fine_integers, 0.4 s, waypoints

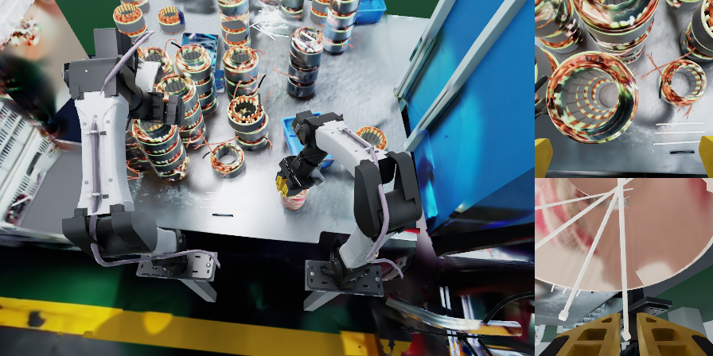R 202 -46 117, -30 43 -85, -85 -53 3, 9. L 278 273 318, 47 1 -88, 1 -100 -1, 94. Camera -177 -14 878, 48 2 -88, 8 -100 2
20232,-4586,11676,-24583,13701,7217,884,27807,27310,31781,-30406,-108,-7585,9400

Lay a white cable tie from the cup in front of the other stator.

20435,-4360,11856,-24608,13627,7168,776,27807,27305,31796,-30405,-110,-7597,9400
